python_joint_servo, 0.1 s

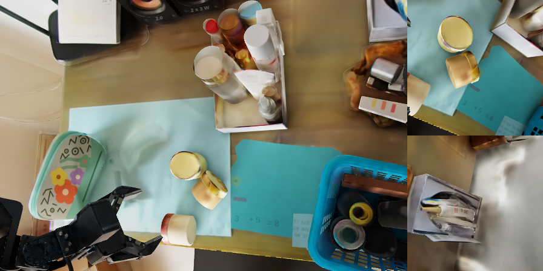R joints 10 -10 -15 -115 7 46 36, 468 -331 163, 80 23 -56, 28 -96 0, 107. L joints -55 68 -105 -140 69 40 29, 203 130 118, 24 -39 -89, -86 -51 -1, 85. Camera 290 -186 691, 10 35 -93, 4 -94 -35
right.servo_j([0.172, -0.180, -0.268, -2.011, 0.120, 0.801, 0.628])
right.gripper.move(0.107)
left.servo_j([-0.954, 1.179, -1.833, -2.441, 1.198, 0.702, 0.511])
left.gripper.move(0.085)

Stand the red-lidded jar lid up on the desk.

left.servo_j([-0.937, 1.259, -1.922, -2.414, 0.875, 0.595, 0.246])
left.gripper.move(0.084)
